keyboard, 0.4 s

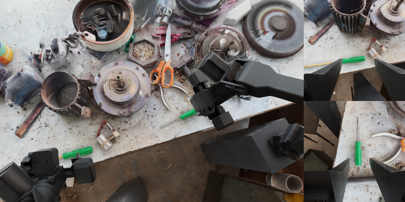R 148 719 144, -40 90 -20, -43 1 90, 40. L -237 638 -13, -4 84 54, 99 -3 11, 65. Camera 781, 0 97 23, 100 0 0

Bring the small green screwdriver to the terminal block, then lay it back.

L> a1 x1
